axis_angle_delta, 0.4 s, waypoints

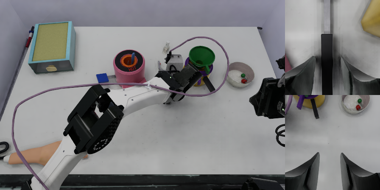R 248 -318 223, 82 7 -57, 9 -100 0, 32. L 403 -93 21, 71 0 -70, -1 -100 -1, 42. Camera -35 16 727, 51 -1 -86, -1 -100 1

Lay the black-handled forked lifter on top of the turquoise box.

right position: 0.0 0.0 0.0; gripper: 3.4
left position: -0.1 0.0 0.0; rotation: -0.44 0.72 -0.54 0.3; gripper: 3.8
